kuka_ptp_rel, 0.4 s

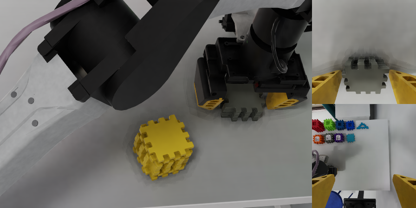R joints -12 77 98 -84 -6 -10, 276 -352 301, 46 1 -89, 0 -100 -2, 94. L joints -61 142 123 -71 1 -59, 231 -112 13, 0 -1 -100, -3 -100 1, 75. Camera -247 215 721, 54 -24 -81, -15 -97 19

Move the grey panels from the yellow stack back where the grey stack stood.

R: GRIP(94.0)
L: PTP_REL {A1 0.02, A2 -1.11, A3 5.07, A4 -5.64, A5 -0.08, A6 0.03}
L: GRIP(93.7)
